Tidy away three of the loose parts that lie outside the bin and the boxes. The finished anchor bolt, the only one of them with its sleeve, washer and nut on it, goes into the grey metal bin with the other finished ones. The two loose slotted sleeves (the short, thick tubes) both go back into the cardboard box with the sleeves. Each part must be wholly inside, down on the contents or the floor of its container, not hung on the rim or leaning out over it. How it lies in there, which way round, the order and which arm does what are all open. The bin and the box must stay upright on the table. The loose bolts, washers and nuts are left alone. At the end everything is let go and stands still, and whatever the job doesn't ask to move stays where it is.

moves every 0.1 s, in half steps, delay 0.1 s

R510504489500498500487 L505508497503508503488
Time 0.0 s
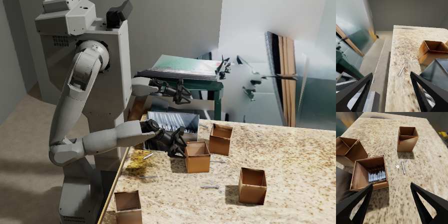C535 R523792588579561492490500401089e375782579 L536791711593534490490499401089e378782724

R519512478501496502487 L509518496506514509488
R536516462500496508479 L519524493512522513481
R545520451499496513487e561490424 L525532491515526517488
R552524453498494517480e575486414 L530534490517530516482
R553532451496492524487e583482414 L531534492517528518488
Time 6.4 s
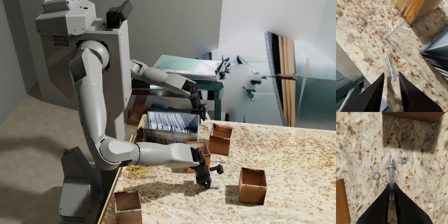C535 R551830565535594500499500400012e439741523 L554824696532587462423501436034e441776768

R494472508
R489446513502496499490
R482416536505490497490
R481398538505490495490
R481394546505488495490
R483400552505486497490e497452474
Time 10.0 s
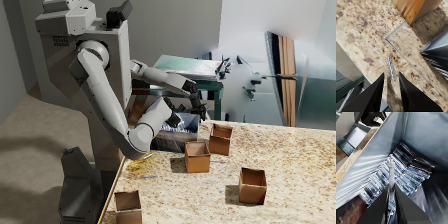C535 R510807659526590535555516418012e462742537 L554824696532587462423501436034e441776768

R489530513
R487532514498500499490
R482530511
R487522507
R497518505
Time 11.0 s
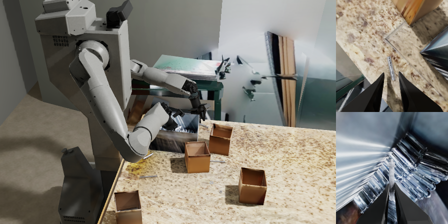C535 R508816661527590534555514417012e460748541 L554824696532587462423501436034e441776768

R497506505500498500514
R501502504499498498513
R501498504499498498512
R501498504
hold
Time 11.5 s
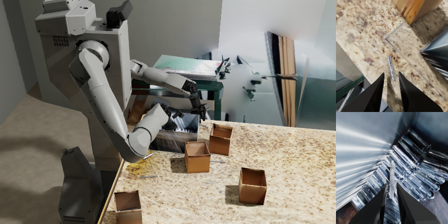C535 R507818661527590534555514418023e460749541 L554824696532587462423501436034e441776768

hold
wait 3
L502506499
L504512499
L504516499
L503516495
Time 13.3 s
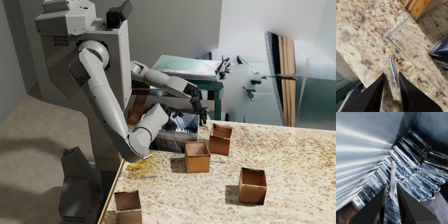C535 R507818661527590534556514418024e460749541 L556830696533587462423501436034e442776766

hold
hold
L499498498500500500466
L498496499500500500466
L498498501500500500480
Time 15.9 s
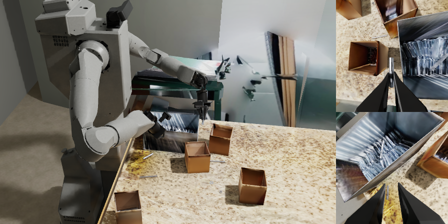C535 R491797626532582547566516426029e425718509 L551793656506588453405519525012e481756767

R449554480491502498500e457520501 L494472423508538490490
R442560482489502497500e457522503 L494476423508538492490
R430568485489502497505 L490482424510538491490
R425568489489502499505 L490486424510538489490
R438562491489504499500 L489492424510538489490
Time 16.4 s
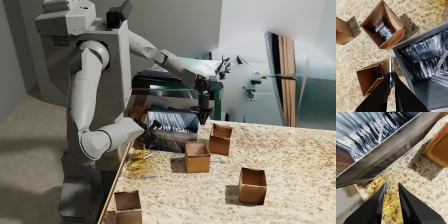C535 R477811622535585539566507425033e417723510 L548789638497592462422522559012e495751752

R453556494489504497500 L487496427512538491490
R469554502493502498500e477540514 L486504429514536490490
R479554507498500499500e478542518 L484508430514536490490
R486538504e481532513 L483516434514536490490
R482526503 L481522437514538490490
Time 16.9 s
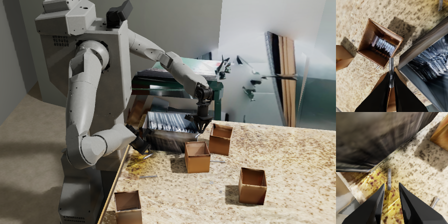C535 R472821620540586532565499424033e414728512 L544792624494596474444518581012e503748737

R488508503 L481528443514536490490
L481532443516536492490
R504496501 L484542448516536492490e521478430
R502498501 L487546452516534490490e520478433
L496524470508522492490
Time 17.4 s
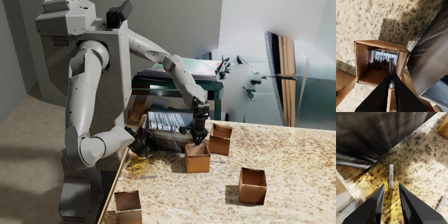C535 R470825620538587532565500424033e412730512 L539803613495599491473508596012e508745721

L502520477507516494490
L507530486507516496490
L503538487509516496490
L494528483505514497490
L497522488503508497490e506490482
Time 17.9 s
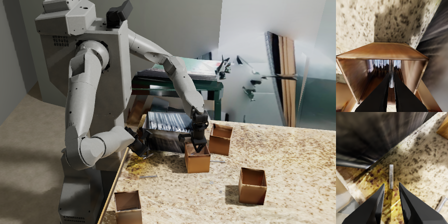C535 R470825620538587532565500424033e412730512 L540810609499600499488501599012e509743713

L497518490502506499490e505490488
L503514495
L505510497
L501512496499504498490
L499516496
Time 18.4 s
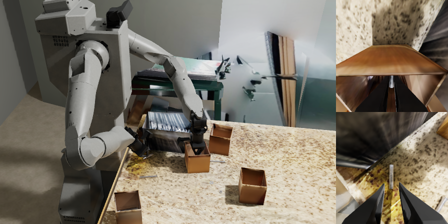C535 R470824620538587532565500424033e412730512 L539814607500600500491500600012e509743710

L497514497
L497508497502502499514
L497506497502502499513
L497504495500502500511
L497502497
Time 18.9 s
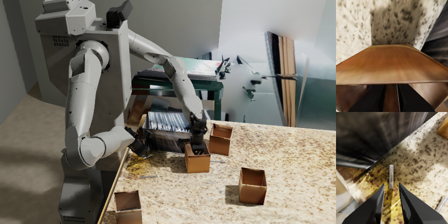C535 R470824620538587532565500424033e412730513 L539816607501600500493500600023e509743710

hold
hold
R502510501
R505520503
R503520503
R502522499
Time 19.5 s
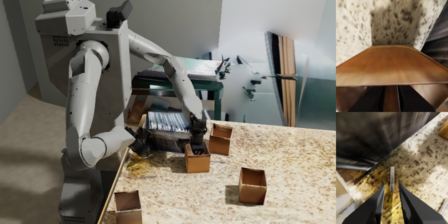C535 R471825622539586533565500424033e413731513 L539816607501600500493500600023e509743709

R500518500
R501520502
R499520502
R498520501
R496514499
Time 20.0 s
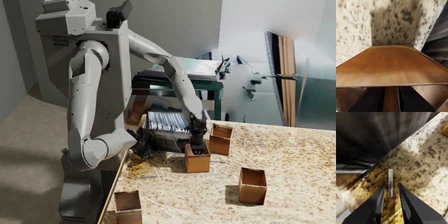C535 R473829622539586533565500424033e414733514 L539816607501600500493500600023e509743709

R496510499499500502467e491508504
R494506500499500502467e488508503
R489508499499500502481
R487510497499500502489
R489508497499500502489
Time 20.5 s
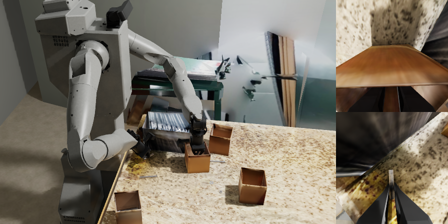C535 R474829622540586533565499424012e413735515 L539816607501600500493500600023e509743709

R491508496499500502490
R491506496
R491506498
R493506498
R493506498
R493506498
R504478493498496501490 L502476501
R513450488498490499490 L503450503
R531442484497488497490 L510430514
R554444478496488491490 L524418521498500499500
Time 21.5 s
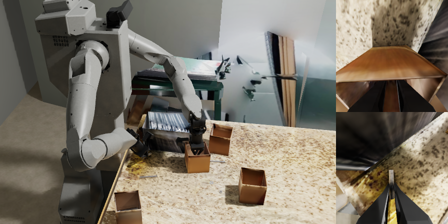C535 R471827622535587534568501427011e413733514 L538812607500600501495499600023e510742711

R559452482496486491490 L531424531
R559452482496482493490 L526434545
R569448478494480491490 L522440554e525452557
R578442475493480489490 L521450563e523450566
R581440477493480487490 L528454567499500496500
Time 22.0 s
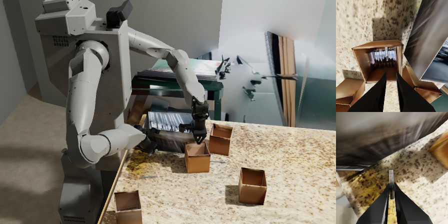C535 R482817618532588535579496438012e417726511 L541796614499600500495500600023e514734719

R577444478493480489490 L526464570
R577448478491480490490 L517476574
R579446477491480490490 L513484575e504466569
R581446477489480490490 L513486575e504462569
R580446481489480490490 L518482576
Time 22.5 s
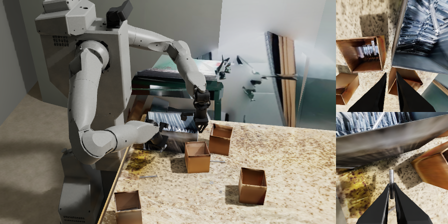C535 R496807613528589536589490455011e423721510 L544790630500600499496501600023e516728735

R582446483489480490490 L520482575
R581448485492480492490 L513490575
R583448487490480492490 L511494576
R583452485487478491490 L510494576
R583454487487478491490 L510494576
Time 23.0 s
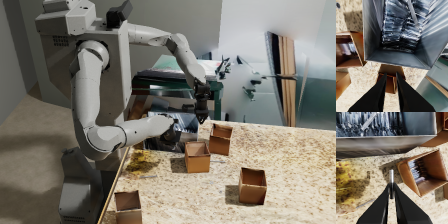C535 R511798607523592531595485473011e432717510 L546788647501600499496501600023e513723750

R586466488485476491490 L510494576
R586476488482474494490 L510494576
R583496495480472495490 L510494576
R582508499478470495490 L510494576
R572526506477472498490 L510494576500498500500
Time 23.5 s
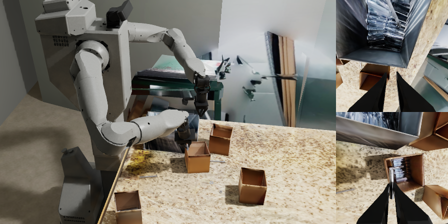C535 R528797602518596520598482497011e446716515 L547788663500600499496501600023e508721764

R564536514479474499490e570530546 L510494576
R555540521481474499490e560540546 L510494576
R541554522482476501490 L508494577502496499500
R515560519487482505490 L508492577
R517548516494488502490 L507492575
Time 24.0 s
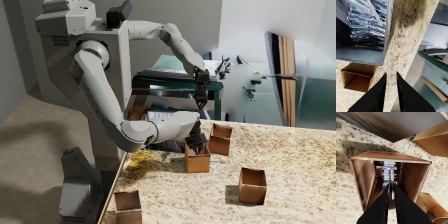C535 R539810603514599505597486520011e461722524 L548788680499600500495500600023e501718777

R520516511499494496514e500536516 L507494575
R514500505499498496514e490532509 L507494575
R501500504502500499512 L507494550
R490506503 L505494542
L503494536
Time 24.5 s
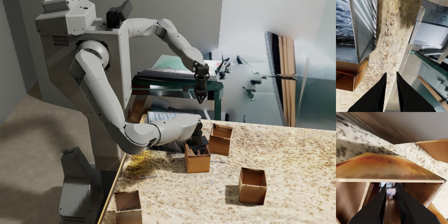C535 R541814605513599503596486523023e463727528 L549787695499600500494500600023e494715787

R507492502 L503494536
R505492503 L506494540
R502496501e494512502 L504494530
R502496499e492512502 L504494524e485504512
L503494520e487504512
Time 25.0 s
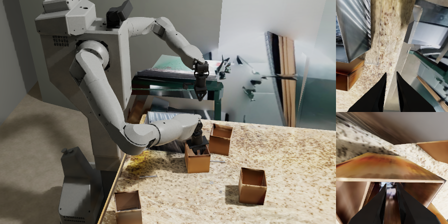C535 R542813605514599504596486523023e463728528 L549787702499600500494500600023e490713791

R491508498 L501500518
L497504521502498499500
R504496499 L500500523
R504496499 L500498516
L498498509
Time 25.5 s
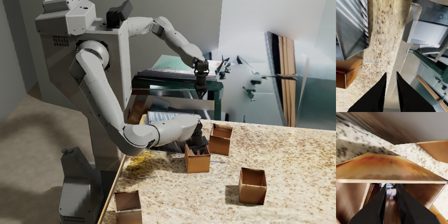C535 R541814605513599504596486523023e462729528 L550786705501600500494500600023e488713793

L499498504
hold
hold
hold
hold
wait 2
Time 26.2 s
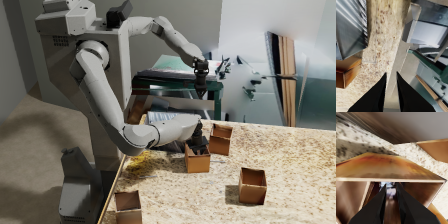C535 R542814605514599504596486523023e462729528 L550786706501600500494500600023e488713794

hold
R500480500
R500462500
R502432501
R509408502
R511396501
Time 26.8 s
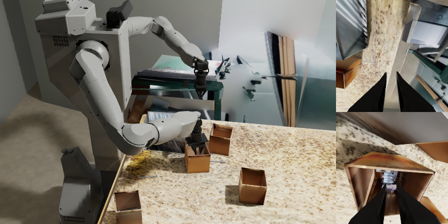C535 R540807605512599503596488524023e462726527 L549786706501600500494500600023e488713794

R508398500
R504416499
R504428499
R502460499
R502484499
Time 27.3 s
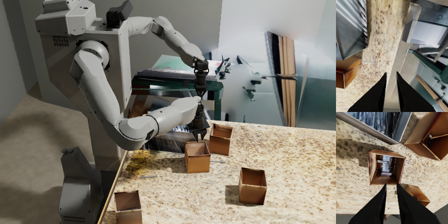C535 R541787605513599503596486524023e462718523 L549786706501600500494500600023e488713794

hold
hold
hold
hold
hold
hold
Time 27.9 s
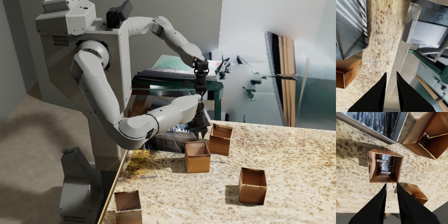C535 R542785605514599504596486524023e462717523 L549786706501600500494500600023e488713794

hold
hold
hold
hold
hold
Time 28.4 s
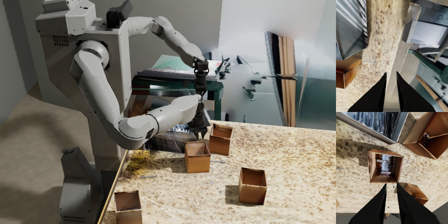C535 R542785605514599504596486523023e462717523 L549786706501600500494500600023e488713794

hold
hold
hold
hold
hold
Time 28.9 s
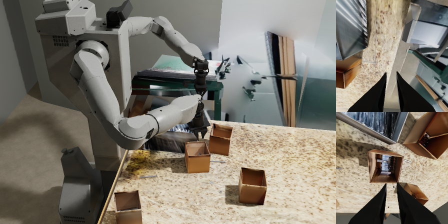C535 R542785605514599504596486523023e462717523 L549786706501600500494500600023e488713794

done
